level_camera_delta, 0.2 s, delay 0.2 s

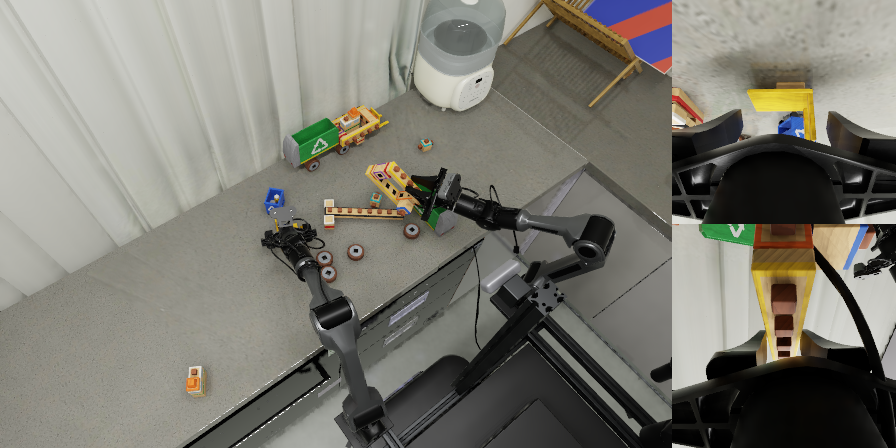R 211 1053 776, -91 2 41, -40 12 -91, 31. L -149 1250 738, -15 72 68, -98 -1 -20, 85. Camera 1302, 0 85 52, 100 0 0

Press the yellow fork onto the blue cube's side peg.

R500500500500500500469 L500516513502499500501
